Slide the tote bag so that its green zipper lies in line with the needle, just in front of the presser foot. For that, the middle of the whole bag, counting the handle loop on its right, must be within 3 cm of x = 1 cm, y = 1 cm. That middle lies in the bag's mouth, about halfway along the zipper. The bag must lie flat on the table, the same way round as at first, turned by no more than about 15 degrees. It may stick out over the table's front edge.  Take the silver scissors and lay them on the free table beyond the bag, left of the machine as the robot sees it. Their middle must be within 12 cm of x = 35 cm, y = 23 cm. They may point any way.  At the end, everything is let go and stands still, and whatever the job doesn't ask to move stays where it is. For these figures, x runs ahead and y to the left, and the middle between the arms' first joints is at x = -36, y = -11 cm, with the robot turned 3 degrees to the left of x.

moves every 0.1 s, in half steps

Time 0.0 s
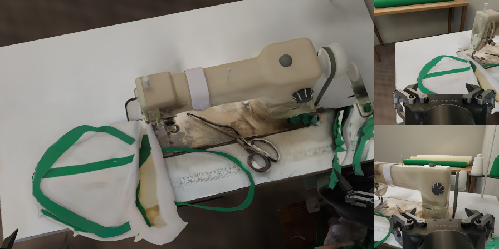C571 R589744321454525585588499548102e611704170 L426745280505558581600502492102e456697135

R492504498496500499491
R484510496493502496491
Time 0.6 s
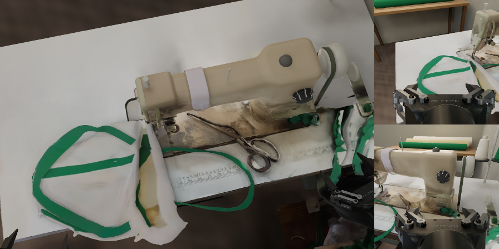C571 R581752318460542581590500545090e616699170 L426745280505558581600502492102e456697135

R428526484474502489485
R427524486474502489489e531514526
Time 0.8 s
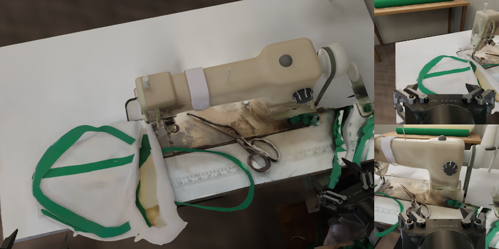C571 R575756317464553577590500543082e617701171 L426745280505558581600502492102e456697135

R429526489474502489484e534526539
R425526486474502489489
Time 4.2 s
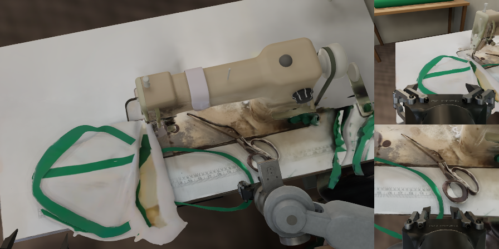C571 R539790316490590542597499525042e635718262 L426745280505558581600502492102e456697135

R500504500500500500460
R500502500500500500460e501494513
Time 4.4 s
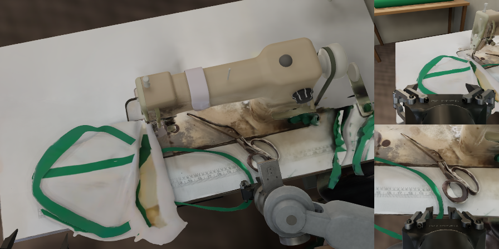C571 R539791316490590542597499525023e636718262 L426745280505558581600502492102e456697135

R500500500500500500469e501494513
R502500500498500500485
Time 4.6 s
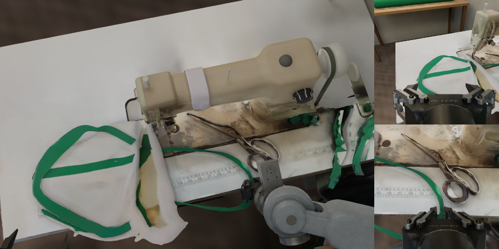C571 R539791316490590542597499525016e636718263 L426745280505558581600502492102e456697135

R500500500498500500485
R500500500500500500485
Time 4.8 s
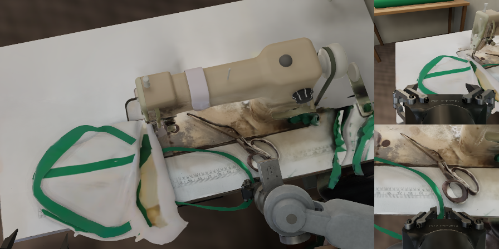C571 R540791317490590541597499525016e636718263 L426745280505558581600502492102e456697135

hold
hold
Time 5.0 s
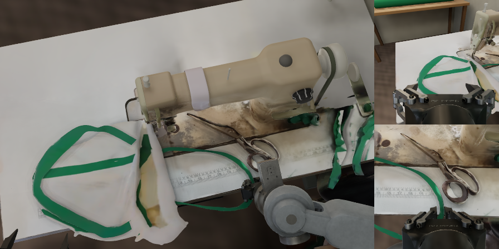C571 R540791316490590542597499525016e636718263 L426745280505558581600502492102e456697135

hold
hold
R504500484500498500490
